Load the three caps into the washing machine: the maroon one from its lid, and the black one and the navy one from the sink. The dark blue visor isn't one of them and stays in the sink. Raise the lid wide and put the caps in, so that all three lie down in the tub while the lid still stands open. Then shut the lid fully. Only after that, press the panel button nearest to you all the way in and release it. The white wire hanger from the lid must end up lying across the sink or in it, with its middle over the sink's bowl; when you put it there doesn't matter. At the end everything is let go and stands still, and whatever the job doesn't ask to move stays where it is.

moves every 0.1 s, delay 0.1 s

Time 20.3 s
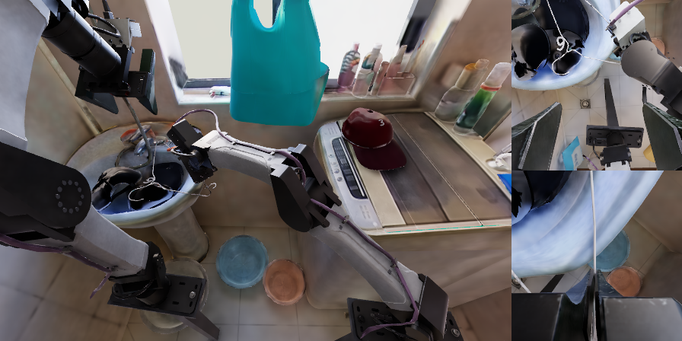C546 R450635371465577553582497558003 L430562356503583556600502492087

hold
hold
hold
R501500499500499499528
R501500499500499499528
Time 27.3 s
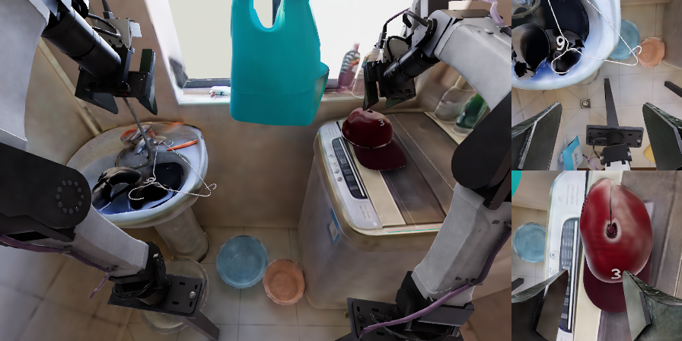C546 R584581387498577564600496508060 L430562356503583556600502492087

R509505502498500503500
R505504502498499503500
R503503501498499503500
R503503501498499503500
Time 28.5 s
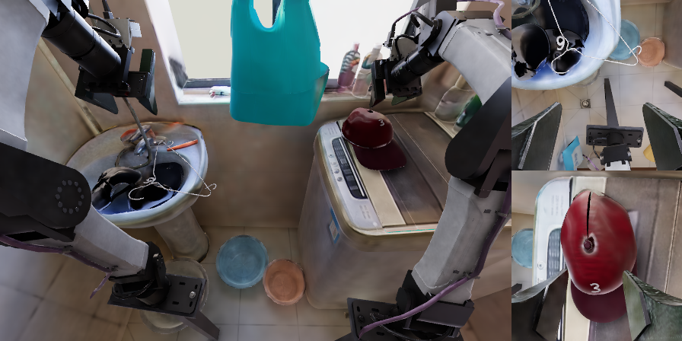C546 R591582391499576565600497505060 L430562356503583556600502492087

R498503495497499502500
R498503496
R499502498
hold
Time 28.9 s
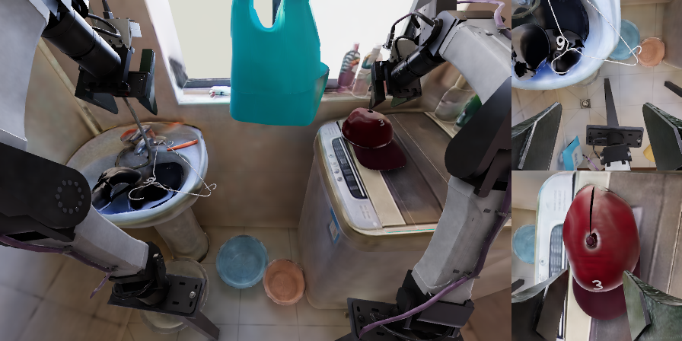C546 R590583390497577563600498506060 L430562356503583556600502492087

hold
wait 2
R499512503501498500500
R497524506500496500500
R496536509500495501500
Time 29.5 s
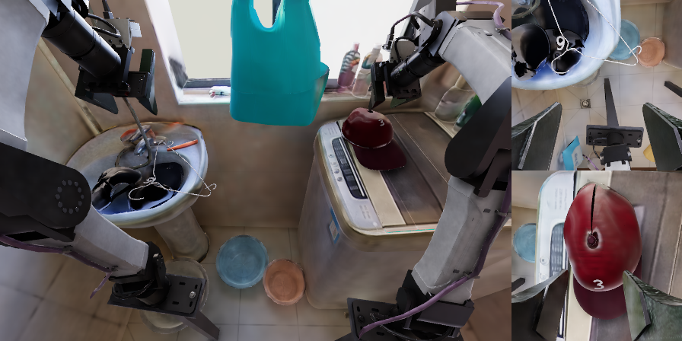C546 R590585390496578562600499507060 L430562356503583556600502492087

R496534511502494500500
R497523513504495500500
R498515513505496500500
R498510513505497500500
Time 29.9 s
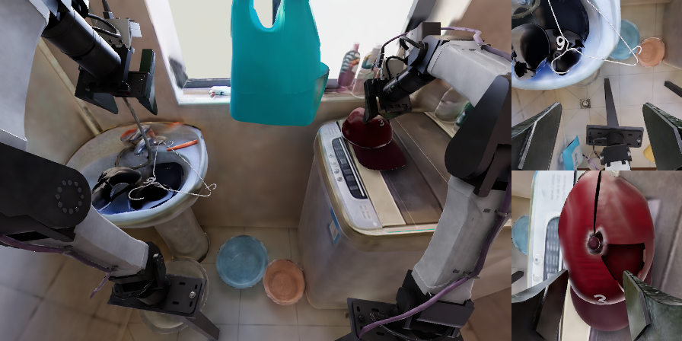C546 R589595390493580559599500511060 L430562356503583556600502492087

R498512511504498500500
R499515510503499499500
R499514509503499499500
R499511508
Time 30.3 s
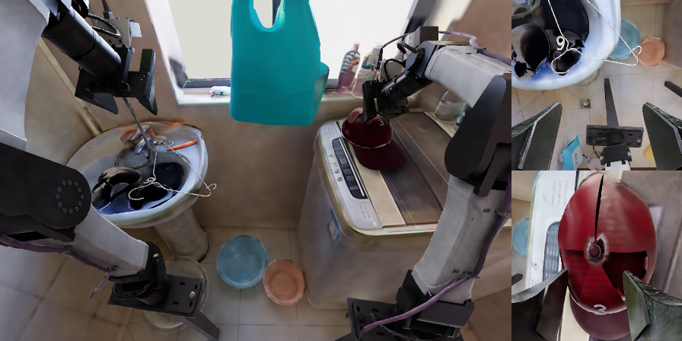C546 R589597392492579561599500512060 L430562356503583556600502492087

R499509506502499499460
R499509505501499499460
R499510503500500499460
R499510502500500499462
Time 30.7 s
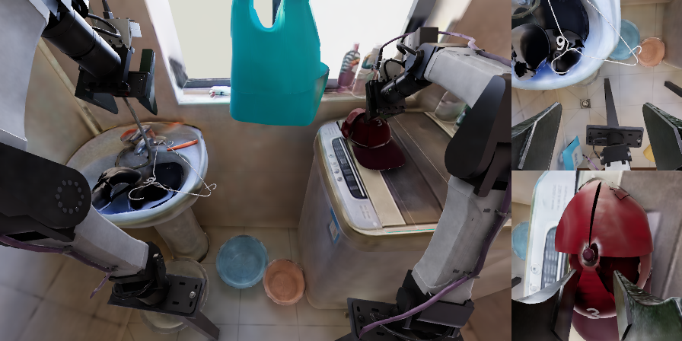C546 R589597393492578563599500513039 L430562356503583556600502492087

R500510502500500499462
R501507502500500499462
R500504502
R501503501
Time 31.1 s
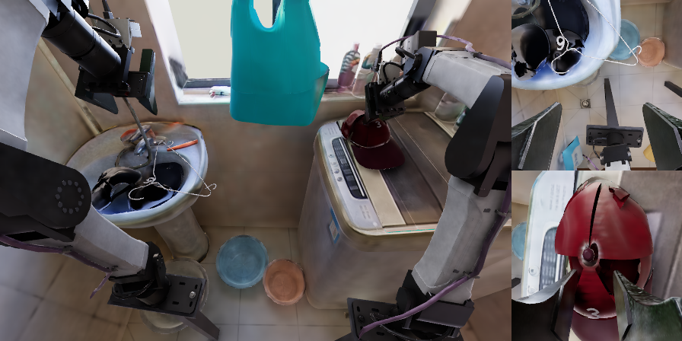C546 R589598393492577563599500513039 L430562356503583556600502492087

R501503501
R500503501
R500503501
R500503500
R500489500
R500475499
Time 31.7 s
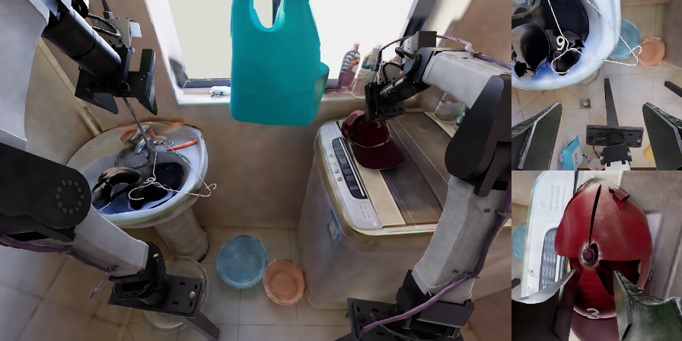C546 R589598394492577563599500513039 L430562356503583556600502492087

R500475499
R500476497
R499479494
R499480494
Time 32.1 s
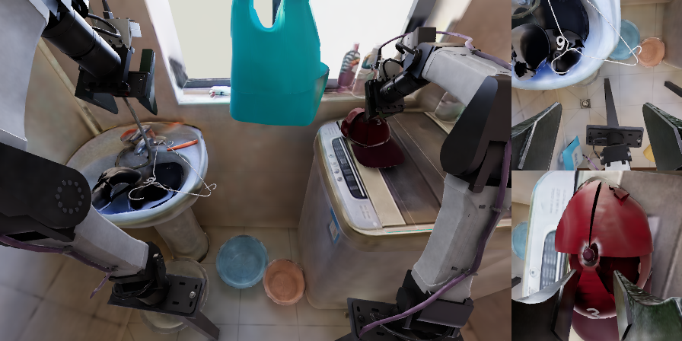C546 R590597395492578562599500513039 L430562356503583556600502492087

R499481494
R499481494
R499483494
R499486495
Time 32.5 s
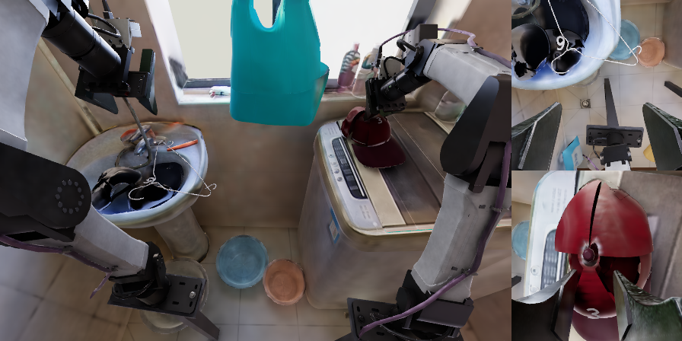C546 R589596394492578562599500513039 L430562356503583556600502492087

R499489497
R500489499
R500489500
R500490500
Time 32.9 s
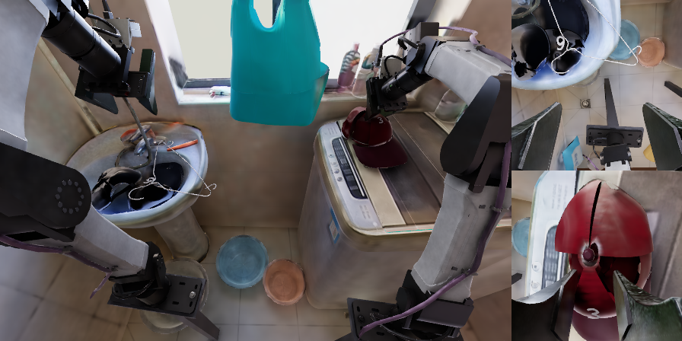C546 R589595393492579560599500513039 L430562356503583556600502492087

R500490501
R500491501503500500490
R500491501
R500492501
R500494501
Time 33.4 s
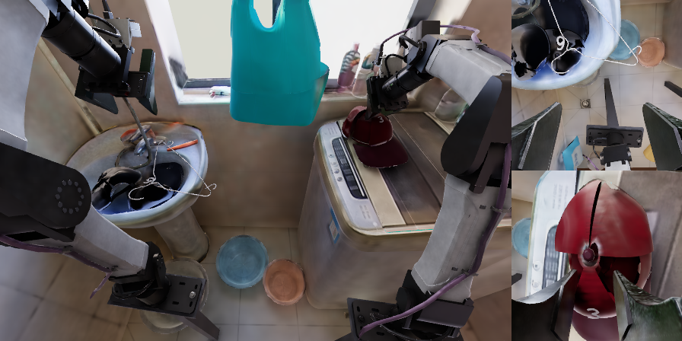C546 R589594393492579561599500513039 L430562356503583556600502492087

R500497502
R500500502
R500501502
R500501502
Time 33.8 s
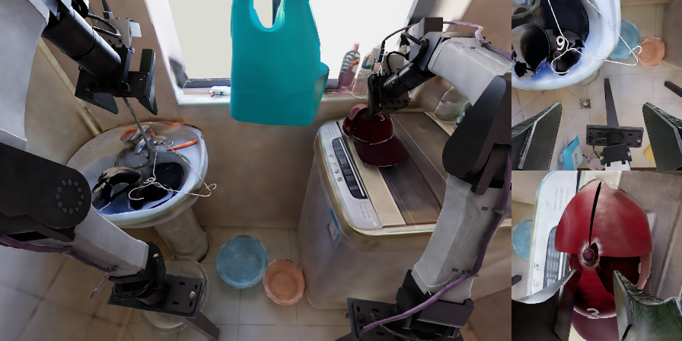C546 R589592393492578562599500513039 L430562356503583556600502492087

R500501502
R500501502
R500501502
R500501502
R500501501
R500502501
R500502501
R500502500
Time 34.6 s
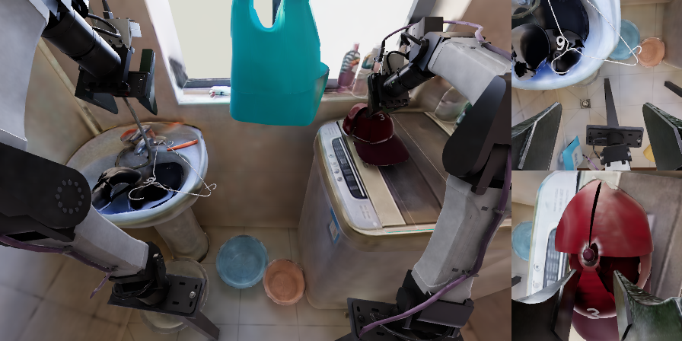C546 R589592393492578563599499513039 L430562356503583556600502492087

R500502500
R500502500
R493499491498503502490 L513503495502498497473
R486496483496505504490 L527505489503497493473
R480493476495506505490 L537507485504495491483
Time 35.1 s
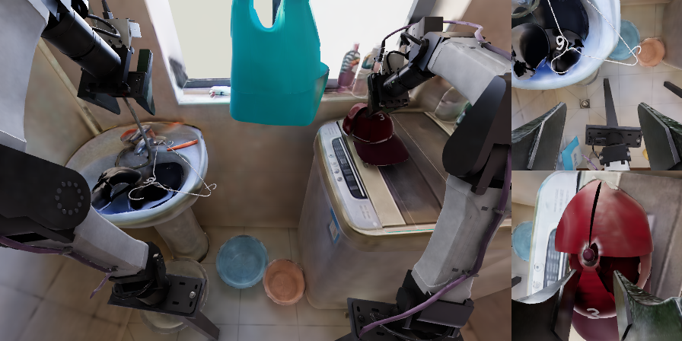C546 R589592393492578563599500513039 L431562355504583556600501493068

R477490470494508506490 L542507486506494489500
R477491464492509507490 L541508489506492488500
R479495463490510507490 L538510492506491488500
R480500461488510508490 L537510493506490487500
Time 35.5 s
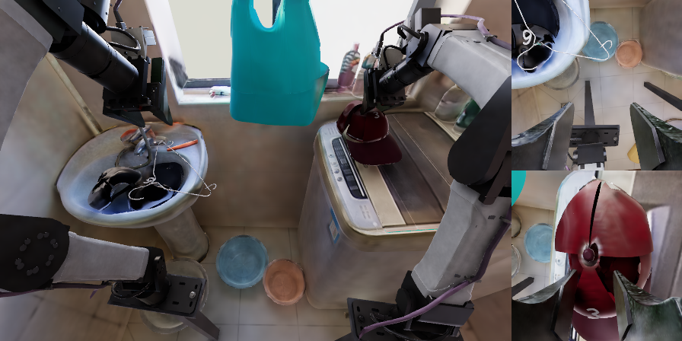C546 R582587388491577563600504508039 L445565347513580558599489492060

R479502461488511508490 L536511493507490486500
R479504460487511507490 L536510493507489486500
R478502460488511507490 L536509493507489485500
R477501461488511507490 L537508494508489484500
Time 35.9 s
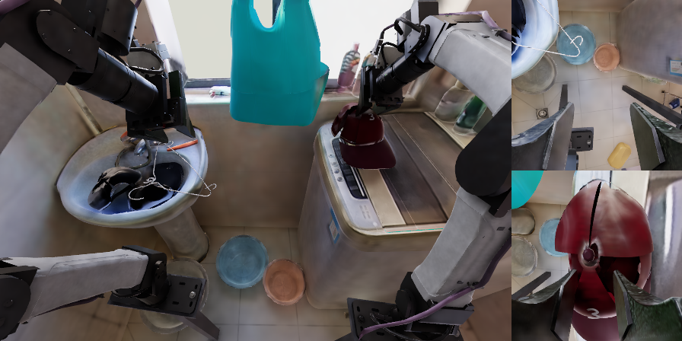C546 R575584381491580560599511501039 L458569339522576561597477494060

R479502462488511507490 L533509495507488484500
R477503462488512508490 L534509495508488482500
R474505461487512509490 L534509495508488481500
R477506463488511508490 L530507498507488482500
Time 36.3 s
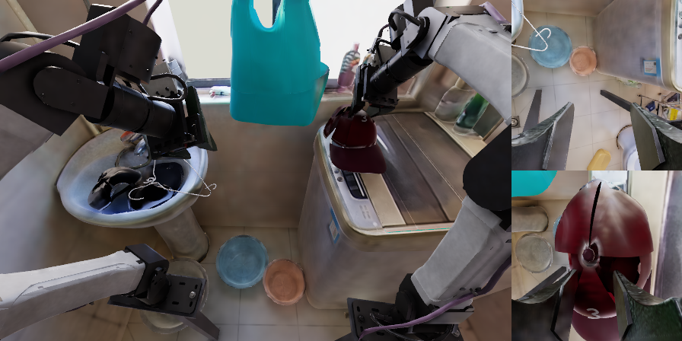C546 R566581373489581557598518493039 L469574332531570565593463496060

R474506464488512508490 L530506498507488480500
R472506463487514509490 L532506498508487478500
R478507468488512507490 L527505499507489481500
R475509468487513508490 L528503498507488479500
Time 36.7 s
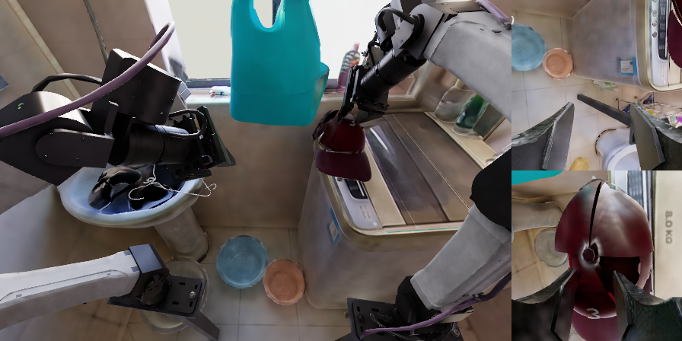C546 R556580366486583554595526485039 L479579325540562567586448496060

R473510468487515509490 L529502498507487477500
R479511472488513507490 L524503498506489481500
R475513471488514508490 L524503497506489478500
R475514472487515508490 L525501496506487475500
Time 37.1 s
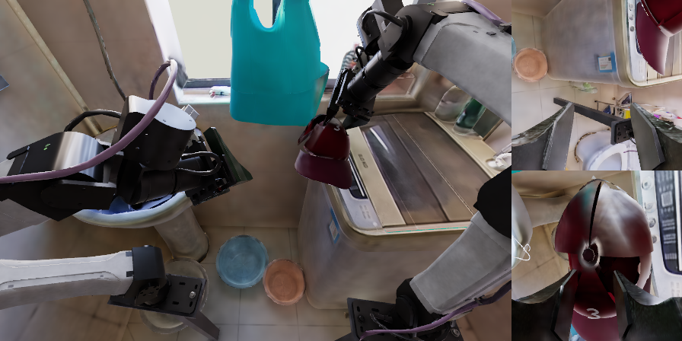C546 R547580361483585550591533475039 L487583320548553570576435496060

R481514476488513506490 L521502497505490480500
R481514478489513506490 L519499496505489479500
R485515479489513506490 L516496499505488478500
R484516478489513505490 L516501493504490479500
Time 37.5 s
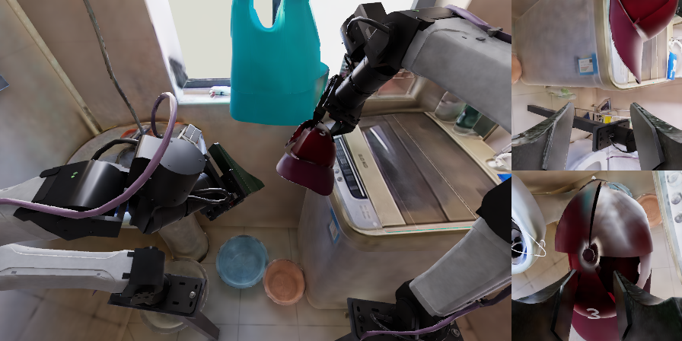C546 R538581356481586547586538465039 L493587315554543572565424496060

R488512482491510504490 L511498499503490483500
R491511485492509503490 L508495502503490484500
R494511487492509502490 L506495501503491485500
R494511487493508502490 L506499498503492487500
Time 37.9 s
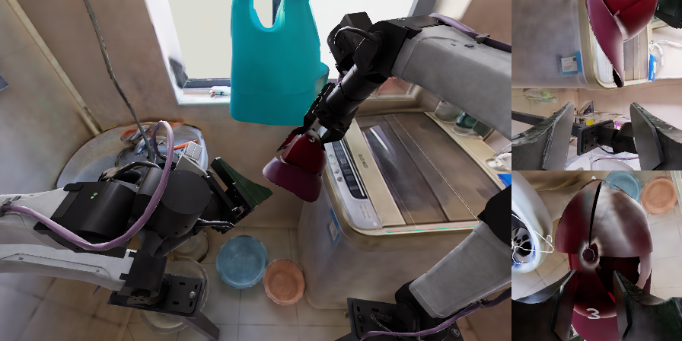C546 R533583353480588544581540457039 L498588312557534574554416497060

R495511487493507502490 L505500498502493488500
R496512487493507501490 L504499500502493489500
R496510489494507501490 L503501500502493490500
R496510489495506501490 L503501499502494491500
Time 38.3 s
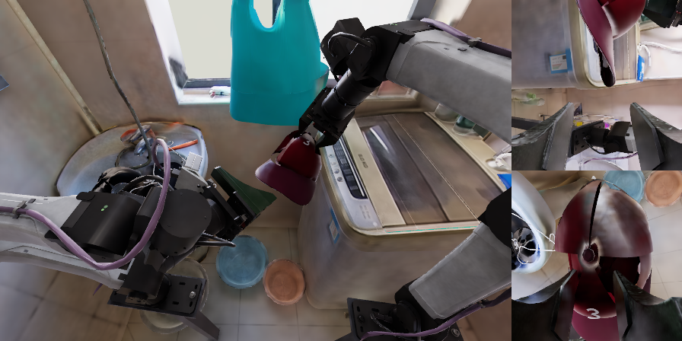C546 R530585351479589542578541452039 L500589309559529575547412497060

R497510490495506501490 L503502499502494491500
R500508492495505501490 L501502501502494493500
R501506494496504500490 L500502503502494495500
R502506494497503499490 L499501504502495497500
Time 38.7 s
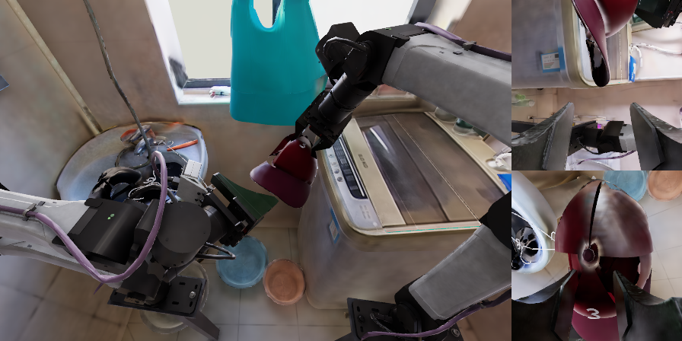C546 R528586350479589540575541449039 L501589308560525576541409497060

R502506494497502499490 L499502504502495498500
R503506494497502499490 L499503503502496499500
R503506494497502499490 L499504503502496499500
R503505495497502499490 L500504502501497500500
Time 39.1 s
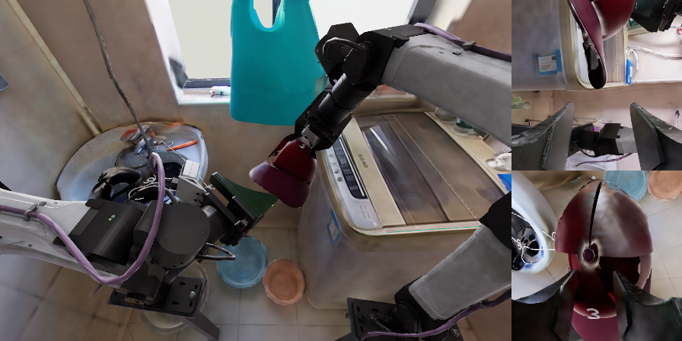C546 R528586350479589540575541448039 L501589308559523577540408498060

R503503496 L500502502
R502503496
R502502496
R502502496
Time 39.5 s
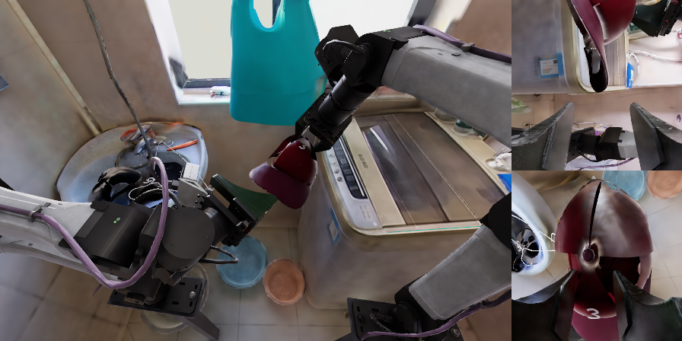C546 R528587349480590540574541446039 L501590309557523579540408498060

R501501497
R501501497
R501501498
hold
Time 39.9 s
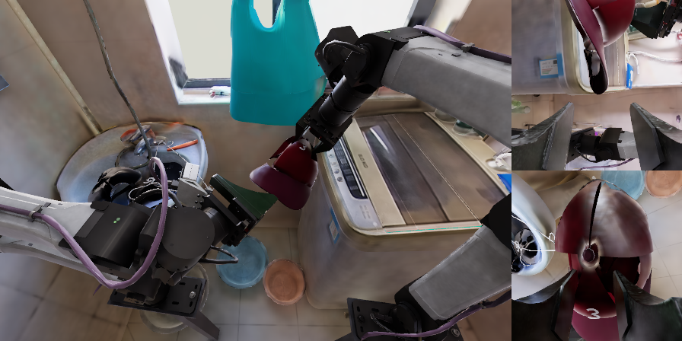C546 R529587349480590539574540446039 L501589309557523579540408498060

hold
hold
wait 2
L507501509499500499500
L513502517498499498500
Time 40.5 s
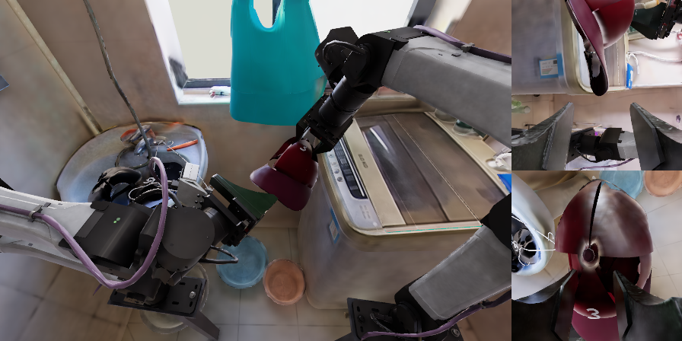C546 R529587348480590538574539446039 L501589309557523579539408498060

L517503520497500498500
L516505511498503499500
L517504505498505498500
L516502505499505498500
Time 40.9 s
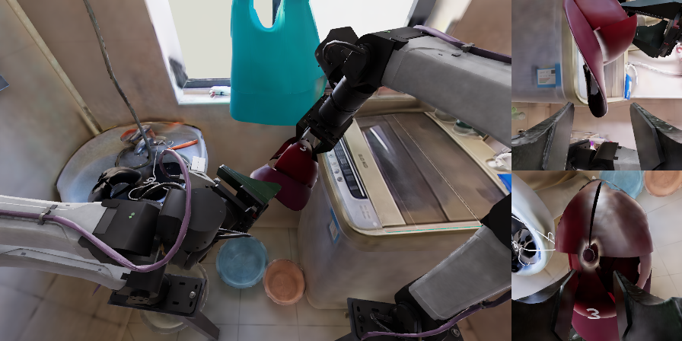C546 R529587348480590538574539446039 L504590315553523581538407502060

L514503508499504498500
L512503507499504499500
L511502505499504499500
L511501504499504499500
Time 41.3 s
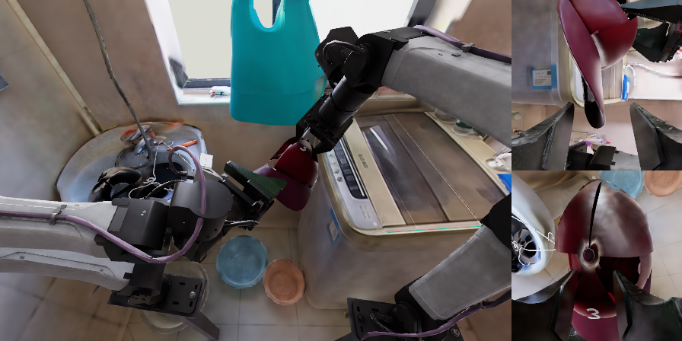C546 R529587348480590538574539446039 L507590318554524581536407503060

L511501504499503499500
L511500505499503498500
L509498503500503498500
L507496502500503498460
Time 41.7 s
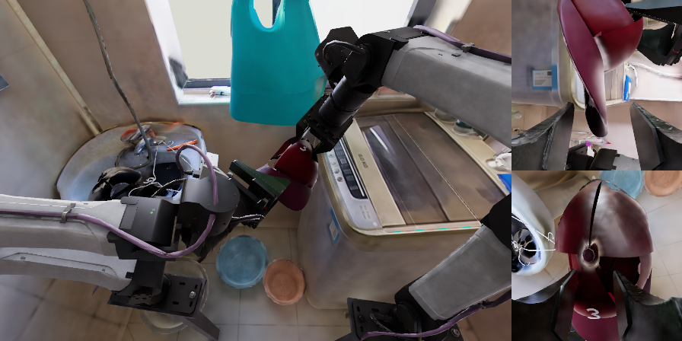C546 R529587348480590538574539446039 L509592320554525581537407505060

L505496500500503498460
L504496500500503498460
L503496500500503498479
L503496500500502498488
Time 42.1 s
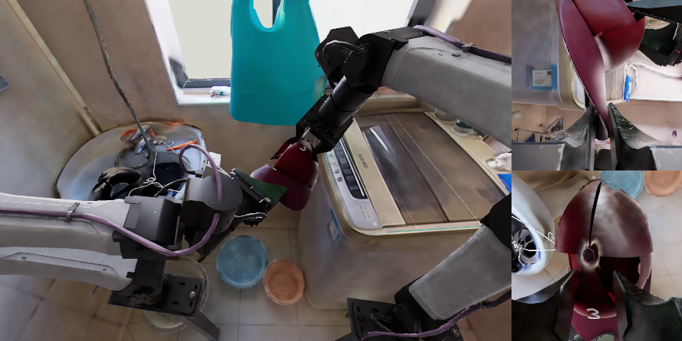C546 R529587348481590538574539445039 L509592320554526580537407505012

L503496500501502498489
L503496500501501498489
L502496500501501498489
L502496499
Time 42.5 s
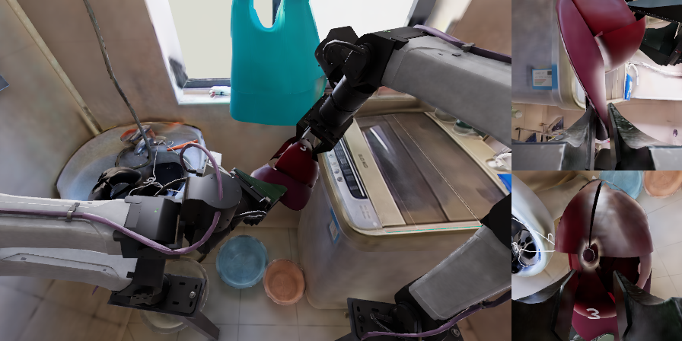C546 R529587349481590539574539445039 L510593320555526580537407504012

L502496499
L502496499
L502496499
L502496499
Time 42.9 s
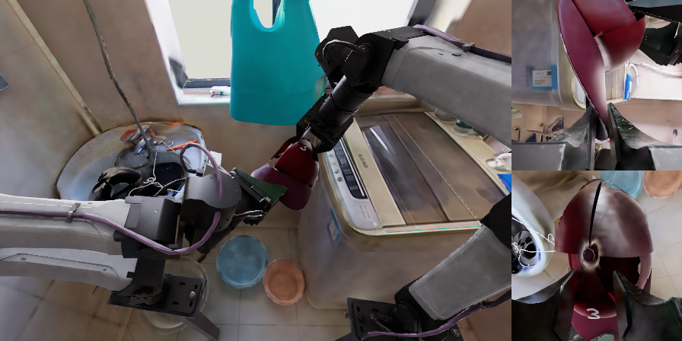C546 R529587349481590539574539445039 L510593320555525580537407504012

L502496499
L501496499
L501496499
L501496500
L501496500
L501496500
L501496500
L501496500
R499501500500500500522 L501496500
R499501500500500500522 L501497499
R500501500500500500520 L501497500
hold
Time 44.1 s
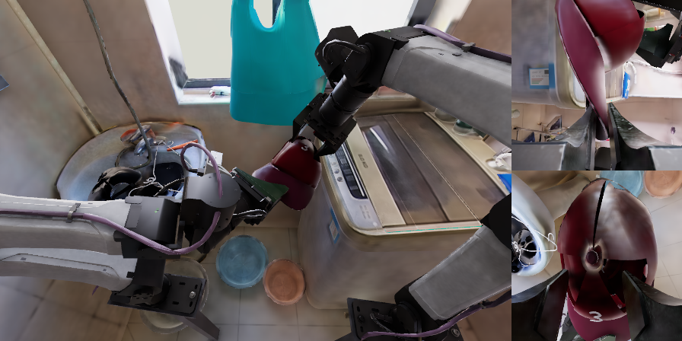C546 R529587348481590539574539446059 L510592320556525579536407503012

L498500502
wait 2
R505488494
R510475487501499498500
R515463481
R514468482 L498503500
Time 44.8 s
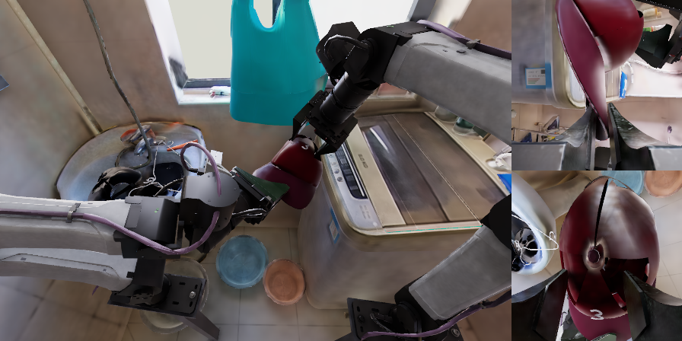C546 R529584348480590539574540446060 L511591320557523579534406503012

R526478479501496493500 L497504504500503505490
R538489478500494487500 L495504508500506507490
R544493479500493484500 L495504510500508509490
R549499478501492480500 L495506509501512512490
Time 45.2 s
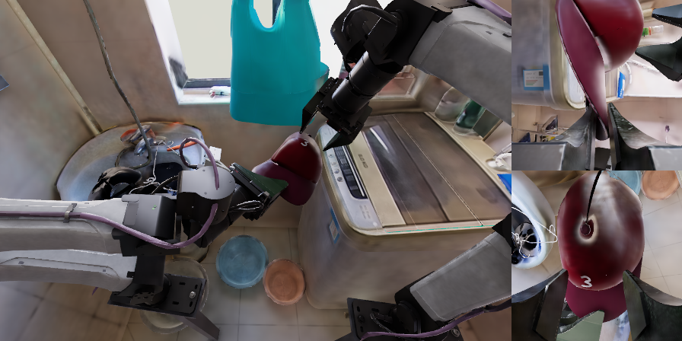C546 R534577344482589541577539450060 L510590323558523579534406503012

R550505477501489477500 L496507507501517514490
R540508480500491480500 L498506502500515512490
R540519480498491478500 L499504500500517512490
R540526480496490476500 L500505499500520512490
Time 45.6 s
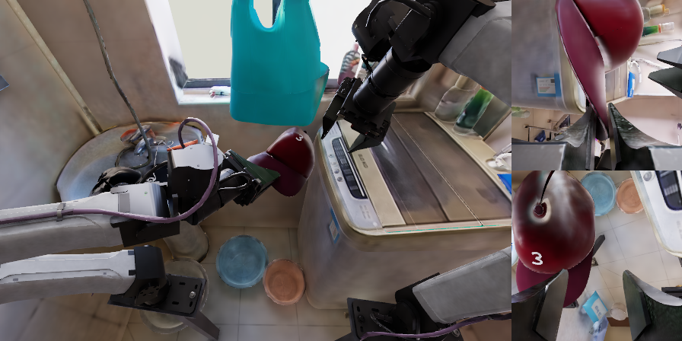C546 R544576339492590542586528458060 L507590328561527575541409499012

R543533479496488473500 L496505503501521512490
R544531482497487472500 L494506504501522513490
R543530484498487472500 L496509499500525513490
R541529487499486472500 L497510497500526512490
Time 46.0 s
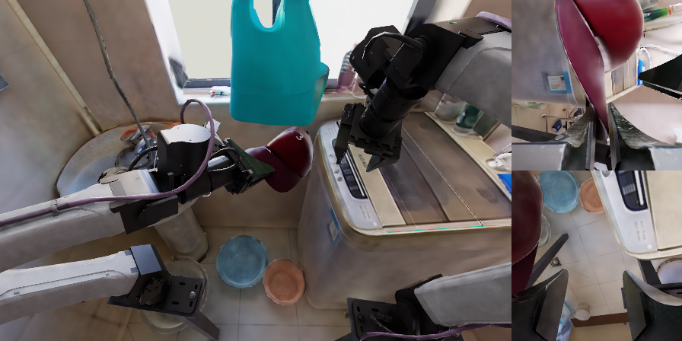C546 R554587332507593536595505468060 L503590333567531567549413492012

R540529488499486473500 L495511497500527511490
R539529489499486473500 L494511496500527510490
R537528490499486472500 L492510497500527509490
R536527490499485472500 L492509496500528508490
